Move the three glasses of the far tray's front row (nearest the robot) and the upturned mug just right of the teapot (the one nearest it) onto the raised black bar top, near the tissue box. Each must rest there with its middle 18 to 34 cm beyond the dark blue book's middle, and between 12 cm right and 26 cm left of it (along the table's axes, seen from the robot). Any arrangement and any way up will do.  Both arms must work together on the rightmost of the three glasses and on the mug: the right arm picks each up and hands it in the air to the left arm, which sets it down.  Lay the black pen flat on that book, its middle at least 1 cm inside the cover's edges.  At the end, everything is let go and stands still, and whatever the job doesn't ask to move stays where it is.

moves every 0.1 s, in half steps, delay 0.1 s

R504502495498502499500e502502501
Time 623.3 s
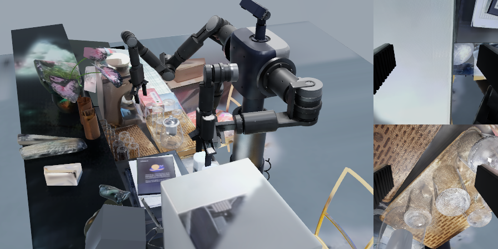C534 R439791727508600501540496591074e475766759 L515736534498600500465499594075e519718576

R518508481495506496500e506508500
R536516466492510493500e515514501
R551520455489514490500e520520503
R564520449488516487500e524524505
R569518451488516485500e524524505
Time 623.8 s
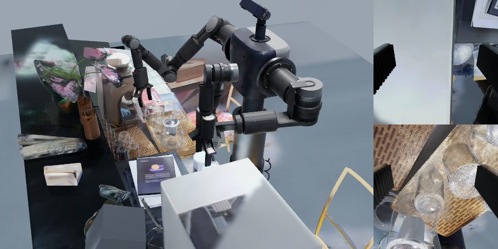C534 R449794717515598490551501586074e478769759 L515736534498600500465499594075e519718576

R566514458489514483500e524522505
R554510469493510485500e518518502
R534506483497506490500e511510500
R514504492e504504500
hold
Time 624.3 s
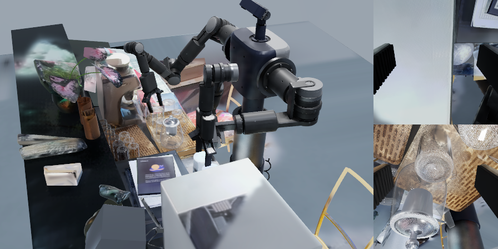C534 R461796710524595482558501582074e482773761 L515736534498600500465499594075e519718576

hold
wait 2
R504526495501502503500e510508512
R518582481504502506500e534524542
R539624476507500505500e549532563
R545606487506496502500e544526554
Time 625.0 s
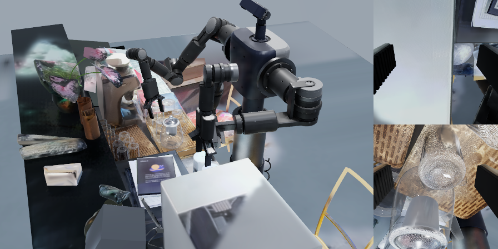C534 R464810704520596483559502581074e486776765 L515736534498600500465499594075e519718576

R529550502e522512527
R509512505
hold
hold
hold
R497500501500502500467
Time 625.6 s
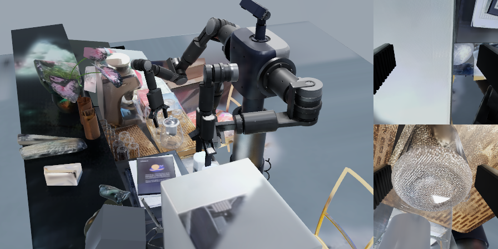C534 R468816705521597485557500582074e491779770 L515736534498600500465499594075e519718576

R495500502500502500467
R495500502500500500476
R497500503500500500485
R497500501500500500485e491490514
R498498499500500500485e488488515
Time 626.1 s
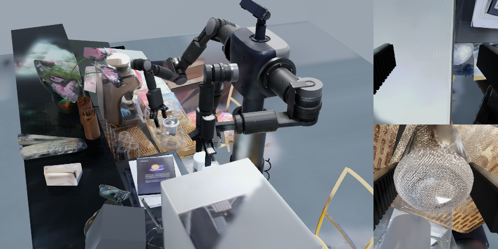C534 R467816705521596484558501581057e490778771 L515736534498600500465499594075e519718576

R499498504
hold
hold
hold
hold
hold
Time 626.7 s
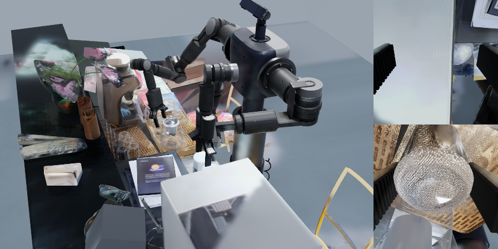C534 R467816705521597484558501581057e488776772 L515736534498600500465499594075e519718576

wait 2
R492480499498502499490e485490499
R477426498496506499490e456464497
R461364501494512500490e423432495
R453324511493512502490e408408496
R459312523492510504490e409396499
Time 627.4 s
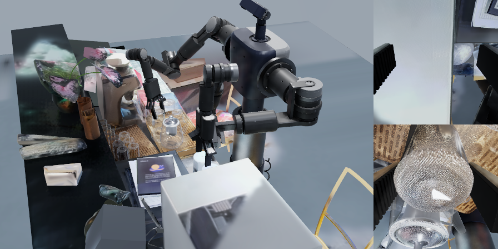C534 R463792706523595480563501577057e478767772 L515736534498600500465499594075e519718576

R470338525493508506490e428406504
R482396521495504507490e456436503
R490456509e482472502
R497490503
hold
